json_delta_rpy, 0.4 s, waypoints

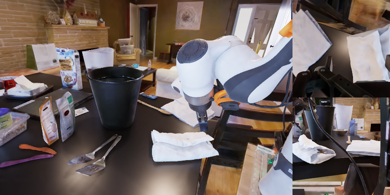R 291 -70 165, -1 -61 -79, -49 69 -53, 89. Camera 161 495 481, 53 -74 -41, -80 -60 3

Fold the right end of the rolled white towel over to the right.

{"arm": {"position": {"x": -19.7, "y": -11.6, "z": -43.3}, "rotation": {"roll": -10.7, "pitch": -2.4, "yaw": 4.6}}}
